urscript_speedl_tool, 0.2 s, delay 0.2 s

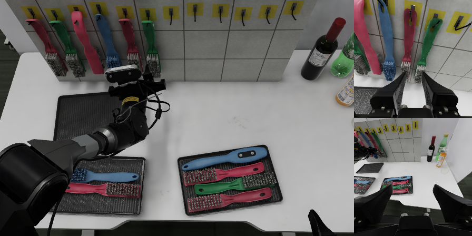R 285 595 99, -13 48 87, 99 10 10, 99. L -122 665 488, 1 28 96, 99 -14 3, 37. Camera 853, -3 89 46, 100 3 0

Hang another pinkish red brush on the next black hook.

speedl(in_tool([0.000, 0.000, 0.000, 0.00, 0.00, 0.00]), a=5) # right
rq_move(0) # right
speedl(in_tool([-0.064, -0.099, -0.066, -0.07, -0.47, -0.56]), a=5) # left
rq_move(158) # left
